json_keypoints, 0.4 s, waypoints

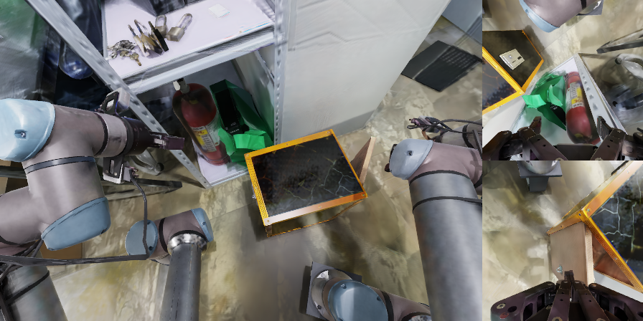R 388 -373 421, 6 32 -94, 26 91 33, 0. L 262 230 606, 49 -2 -87, 3 100 -1, 88. Camera 58 -90 1048, 37 23 -90, 26 -96 -14
{"right": {"points": [380.9, -412.3, 534.2, 385.2, -382.5, 417.6, 390.5, -364.4, 424.2]}, "left": {"points": [203.4, 231.8, 710.3, 263.4, 283.4, 605.3, 260.5, 175.8, 606.0]}}

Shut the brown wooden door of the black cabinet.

{"right": {"points": [386.9, -408.0, 506.1, 391.2, -379.1, 389.3, 396.3, -360.8, 395.7]}}
